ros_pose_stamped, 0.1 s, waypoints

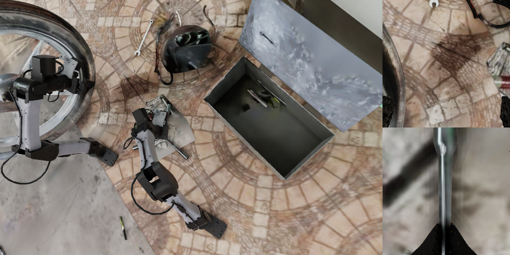R 251 59 3, 16 6 -99, 33 -94 0, 9. L 281 360 298, 47 2 -88, 1 -100 -1, 94. Camera 280 -428 1215, 4 30 -95, 49 -84 -24
right_pose: {position: {x: 0.2506, y: 0.0587, z: 0.0031}, orientation: {x: -0.982, y: -0.167, z: -0.083, w: 0.015}}
right_gripper: {position: 0.0093}
left_pose: {position: {x: 0.2807, y: 0.3602, z: 0.2976}, orientation: {x: -0.971, y: -0.003, z: -0.240, w: 0.007}}
left_gripper: {position: 0.0940}

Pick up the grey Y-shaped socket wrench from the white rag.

right_pose: {position: {x: 0.2500, y: 0.0619, z: 0.0443}, orientation: {x: -0.982, y: -0.170, z: -0.078, w: 0.012}}
right_gripper: {position: 0.0000}
